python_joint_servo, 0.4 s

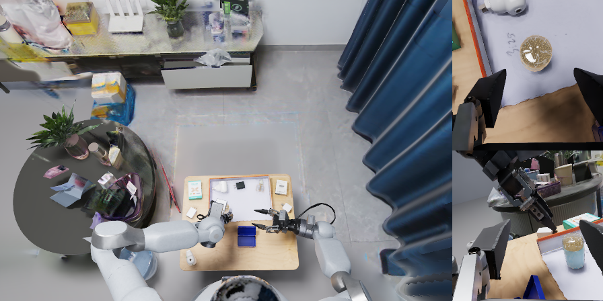R joints -52 65 5 47 40 28 -81, 391 -79 173, 22 98 2, 95 -21 -23, 63. L joints 8 -55 73 -100 -99 9 -55, 435 64 118, 48 -13 -87, -25 -97 1, 65. Camera 64 20 1535, 43 2 -90, 0 -100 -2
right.servo_j([-0.899, 1.128, 0.091, 0.822, 0.690, 0.486, -1.418])
right.gripper.move(0.063)
left.servo_j([0.144, -0.961, 1.280, -1.745, -1.724, 0.158, -0.957])
left.gripper.move(0.065)

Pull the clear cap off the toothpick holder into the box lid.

right.servo_j([-0.865, 1.132, 0.017, 0.784, 0.808, 0.494, -1.424])
right.gripper.move(0.064)
left.gripper.move(0.064)
